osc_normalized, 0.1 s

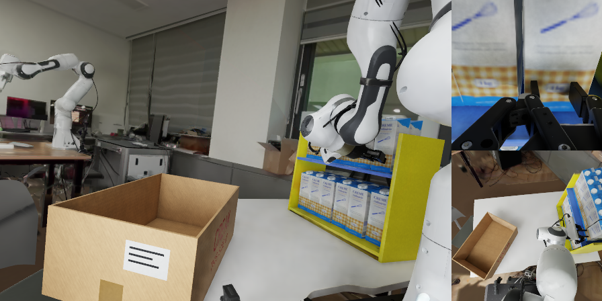R 499 -398 336, 8 -97 -23, -100 -8 -2, 39. Camera -176 382 359, 96 -29 -7, -28 -95 12

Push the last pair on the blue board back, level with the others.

[0.000, -0.007, 0.000, 0.000, 0.000, 0.000, 0.09]
